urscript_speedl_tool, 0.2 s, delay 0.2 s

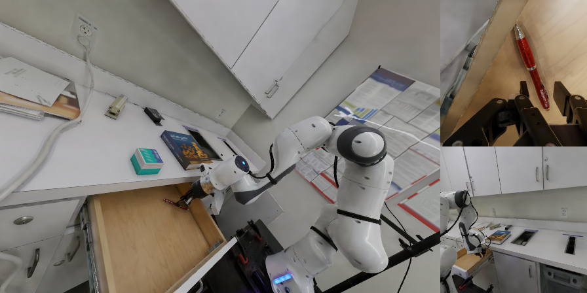R 134 467 489, -20 96 17, -24 12 -96, 34. Camera 356, 22 29 93, 80 -60 0

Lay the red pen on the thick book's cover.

speedl(in_tool([-0.001, -0.001, 0.019, 0.00, 0.00, 0.00]), a=5)
rq_move(155)
